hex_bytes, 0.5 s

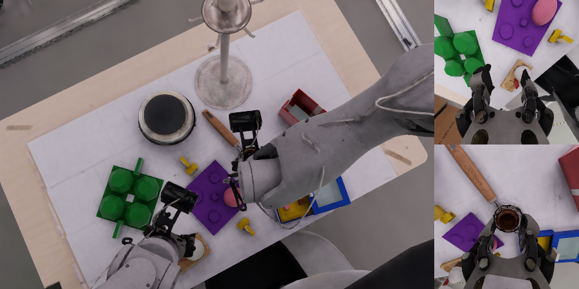R 83 994 146, -4 95 31, 99 0 13, 51. L -86 932 -23, 12 95 27, 92 0 -40, 59. Camera 1024, 0 98 18, 100 0 0

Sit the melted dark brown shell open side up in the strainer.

7FA7FC7C58008008008B380080080080080080080E
